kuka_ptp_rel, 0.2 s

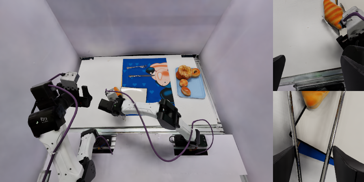R joints 74 132 113 -52 33 38, 210 154 79, 60 11 -79, 44 -88 21, 56. L joints 21 44 81 -76 24 19, 166 306 335, 80 -13 -58, -16 -99 1, 81. Camera -122 23 863, 51 2 -86, 0 -100 -2

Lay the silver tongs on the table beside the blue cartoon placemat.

R: PTP_REL {A1 -0.09, A2 1.47, A3 3.22, A4 -2.89, A5 -0.37, A6 -0.12}
R: GRIP(55.1)
